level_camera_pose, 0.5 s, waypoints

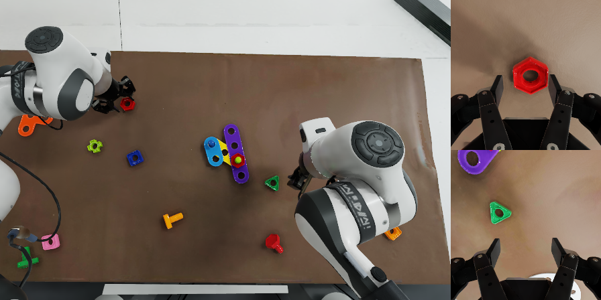R 226 640 50, 1 100 -2, 52 1 85, 74. L -332 733 275, 1 100 0, 75 -1 66, 59. Camera 760, 2 99 15, 100 -2 0
R557660262501600498552501585074 L417683319501600500575499566059

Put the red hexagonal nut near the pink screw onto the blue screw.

R568658258500600500551500586074 L418686320500600500574500567059
